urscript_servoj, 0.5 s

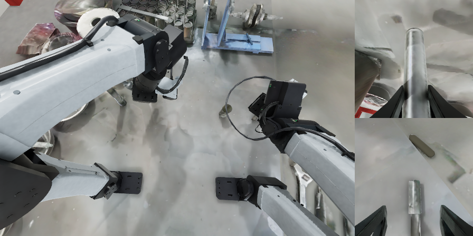R joints -2 68 27 -11 26 29, 284 -313 80, 54 -45 -71, -64 -77 -1, 61. L joints -32 99 80 -74 -26 54, 296 132 142, 20 39 -90, -98 -1 -22, 26. Camera 77 -5 540, 31 4 -95, 5 -100 -2
servoj([-0.0430, 1.1923, 0.4773, -0.1843, 0.4464, 0.5038]) # right
rq_move(98) # right
servoj([-0.5600, 1.7204, 1.4010, -1.2885, -0.4511, 0.9469]) # left
rq_move(188) # left

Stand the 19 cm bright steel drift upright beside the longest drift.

rq_move(99) # right
servoj([-0.5387, 1.7971, 1.4912, -1.4173, -0.6496, 1.3390]) # left
rq_move(255) # left
